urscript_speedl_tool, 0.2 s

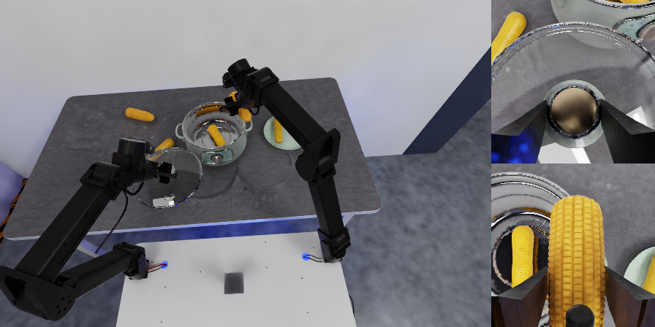R -34 641 664, -23 83 51, 91 0 41, 46. L -284 685 441, 17 78 60, 96 -1 -27, 46. Camera 860, -2 83 55, 100 3 0

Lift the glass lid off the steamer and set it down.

speedl(in_tool([0.000, 0.001, -0.002, 0.00, 0.00, 0.00]), a=5) # right
rq_move(253) # right
speedl(in_tool([-0.102, -0.018, 0.104, 0.04, -0.03, -0.05]), a=5) # left
rq_move(254) # left
